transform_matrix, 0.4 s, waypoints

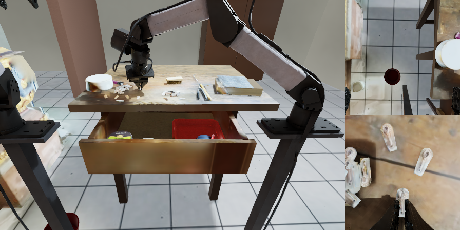R 296 90 15, 43 11 -89, 23 -97 -1, 8. L 270 442 299, 44 -1 -90, -1 -100 1, 94. Camera -411 -3 286, 86 -6 -50, -5 -100 2
right matrix: 0.872 0.225 0.434 0.296 0.199 -0.974 0.106 0.090 0.447 -0.006 -0.895 0.015; gripper: 0.008
left matrix: 0.898 -0.008 0.439 0.270 -0.003 -1.000 -0.011 0.442 0.440 0.009 -0.898 0.299; gripper: 0.094

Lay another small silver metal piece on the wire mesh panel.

right matrix: 0.870 0.225 0.438 0.285 0.194 -0.974 0.115 0.081 0.453 -0.015 -0.891 0.092; gripper: 0.003
left matrix: 0.898 -0.008 0.440 0.269 -0.003 -1.000 -0.012 0.442 0.440 0.010 -0.898 0.299
